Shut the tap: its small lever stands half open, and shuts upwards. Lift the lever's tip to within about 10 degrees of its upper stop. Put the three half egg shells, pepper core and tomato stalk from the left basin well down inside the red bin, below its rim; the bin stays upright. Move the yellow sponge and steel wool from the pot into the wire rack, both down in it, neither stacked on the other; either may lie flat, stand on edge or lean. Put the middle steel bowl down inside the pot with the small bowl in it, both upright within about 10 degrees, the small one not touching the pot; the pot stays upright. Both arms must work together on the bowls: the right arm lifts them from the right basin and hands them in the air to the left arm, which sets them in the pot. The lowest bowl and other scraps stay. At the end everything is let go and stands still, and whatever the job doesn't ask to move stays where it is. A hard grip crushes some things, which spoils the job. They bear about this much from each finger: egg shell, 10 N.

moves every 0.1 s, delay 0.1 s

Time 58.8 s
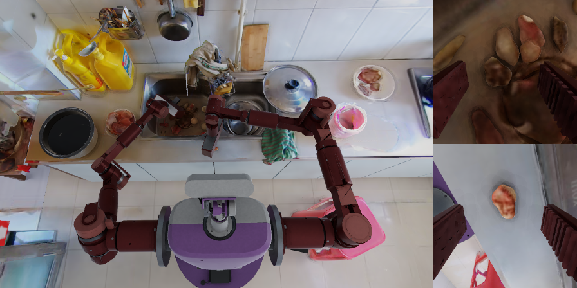C572 R492793342500600500532500595059e582714338 L441841418532587538578499437054e376767308

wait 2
R500513501e500507500
R501537501e500519498
R502542499e500521498
R501521498e500511499
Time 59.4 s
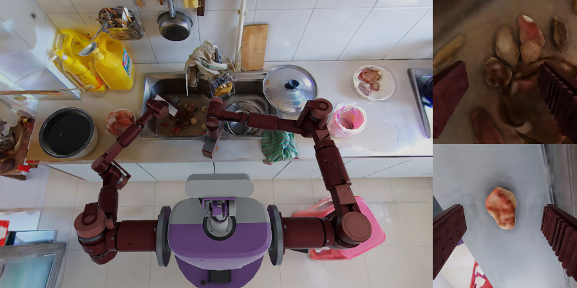C572 R493802342500600500532500595059e582717337 L441841418532587538578499437054e376767308

R500504499
R496503501
hold
hold
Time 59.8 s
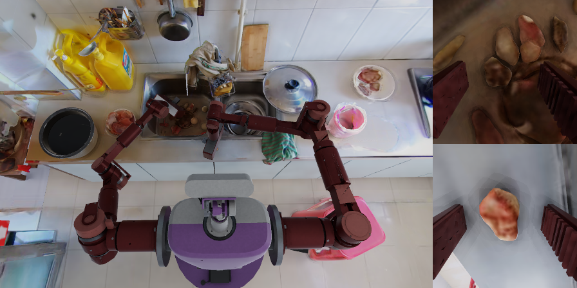C572 R493805342501600500532500595059e582720337 L441841418532587538578499437054e376767308

hold
R500500500500500500495
R500500500500500500495
R500500500500500500493
R500500500500500500493
